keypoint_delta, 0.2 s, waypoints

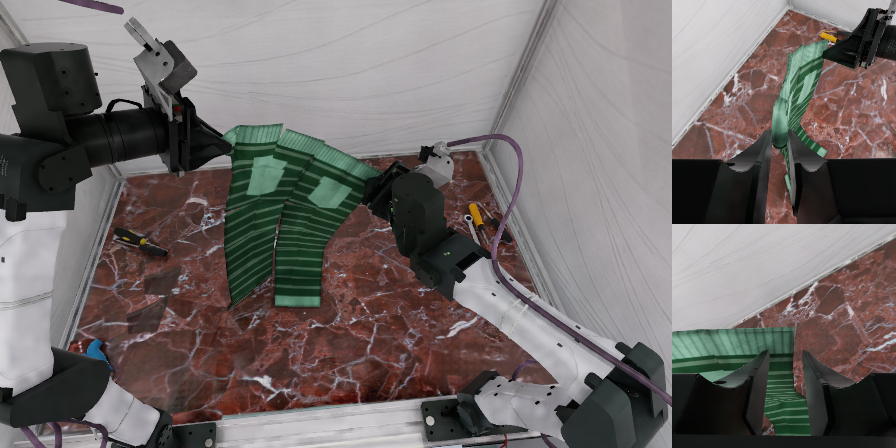R 74 550 477, -11 21 97, 83 56 -2, 30. L -173 373 411, 74 32 60, 61 8 -79, 12. Camera 854, -1 82 57, 100 1 0

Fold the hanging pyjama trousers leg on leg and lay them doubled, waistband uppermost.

R499503504526517499477484500 L500500500493499509507500491
